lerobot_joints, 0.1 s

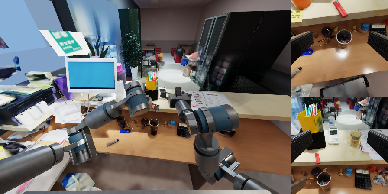R joints 146 -105 -116 -113 -28 105 19, 560 -167 532, 95 -14 -30, -15 -99 0, 93. L joints -144 -109 154 -90 -11 104 -57, 565 -18 394, 60 -18 -78, -28 -96 1, 92. Torso joints 138. Base. Camera 47 0 839, 83 0 -56, 0 -100 -1
{"right_j1.pos": 146.3, "right_j2.pos": -104.6, "right_j3.pos": -116.3, "right_j4.pos": -112.9, "right_j5.pos": -28.5, "right_j6.pos": 105.5, "right_j7.pos": 18.5, "right_grip.pos": 99, "left_j1.pos": -143.6, "left_j2.pos": -108.5, "left_j3.pos": 154.1, "left_j4.pos": -90.3, "left_j5.pos": -11.4, "left_j6.pos": 104.1, "left_j7.pos": -57.2, "left_grip.pos": 99, "t1.pos": 138.0, "forward.pos": 0.0, "left.pos": 0.0, "turn_left.pos": 0.0}

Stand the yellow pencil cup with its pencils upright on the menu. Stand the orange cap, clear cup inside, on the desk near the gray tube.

{"right_j1.pos": 146.3, "right_j2.pos": -104.6, "right_j3.pos": -116.3, "right_j4.pos": -112.9, "right_j5.pos": -28.5, "right_j6.pos": 105.5, "right_j7.pos": 18.5, "right_grip.pos": 99, "left_j1.pos": -143.6, "left_j2.pos": -108.5, "left_j3.pos": 154.1, "left_j4.pos": -90.3, "left_j5.pos": -11.4, "left_j6.pos": 104.1, "left_j7.pos": -57.2, "left_grip.pos": 99, "t1.pos": 138.0, "forward.pos": 9.3, "left.pos": 2.7, "turn_left.pos": 0.2}
